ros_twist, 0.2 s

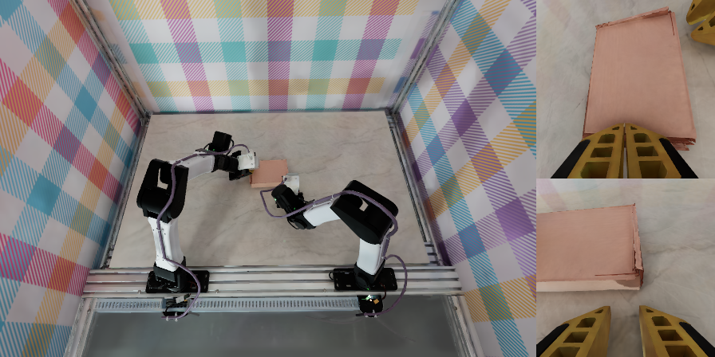R 327 -62 25, 79 11 -60, 7 -99 -8, 24. L 408 71 54, 23 -65 -72, -97 -7 -24, 0. Camera -162 0 963, 50 0 -86, -1 -100 -1

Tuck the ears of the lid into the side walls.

right_twist: {linear: {x: 0.013, y: -0.007, z: 0.000}, angular: {x: -0.08, y: -0.12, z: 0.02}}
right_gripper: {position: 0.023}
left_twist: {linear: {x: -0.013, y: 0.030, z: 0.003}, angular: {x: -0.04, y: -0.11, z: -0.01}}
left_gripper: {position: 0.000}
